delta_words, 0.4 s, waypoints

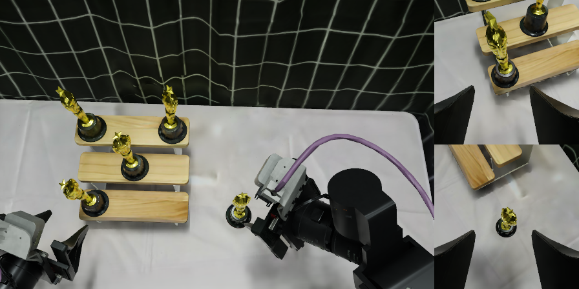R 66 644 128, -74 51 44, 52 1 86, 65. L -243 669 108, 34 32 89, 93 1 -36, 63. Camera 815, 0 94 34, 100 0 0

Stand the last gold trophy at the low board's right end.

R left 24 down 63 away 16 tipaway 0 open 1 L right 0 open 1
